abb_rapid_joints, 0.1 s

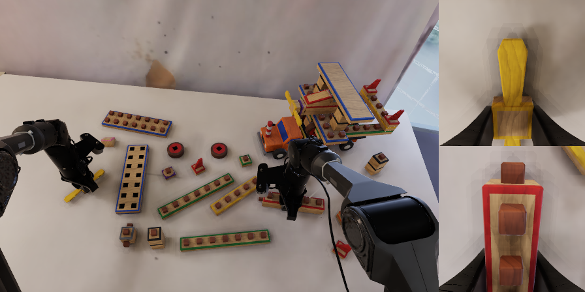R joints 21 125 -84 2 55 -71, 384 -166 17, -1 0 -100, 100 -2 -1, 31. L joints 15 119 -73 -2 49 47, 362 394 18, -1 1 -100, -51 -86 -1, 31. Camera 2 -36 733, 60 8 -79, 13 -99 0
T_ROB_R: MoveAbsJ [21.3,124.9,-84.3,1.8,55.3,-71.3], vmax, fine, tool0;
T_ROB_R: g_MoveTo 31.3;
T_ROB_L: MoveAbsJ [15.0,118.7,-73.1,-2.0,49.1,47.3], vmax, fine, tool0;
T_ROB_L: g_MoveTo 30.6;

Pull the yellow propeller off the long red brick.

T_ROB_R: MoveAbsJ [21.3,124.9,-84.3,1.7,55.3,-71.3], vmax, fine, tool0;
T_ROB_R: g_MoveTo 0.0;
T_ROB_L: MoveAbsJ [15.4,119.2,-72.6,-1.9,48.2,47.2], vmax, fine, tool0;
T_ROB_L: g_MoveTo 0.0;
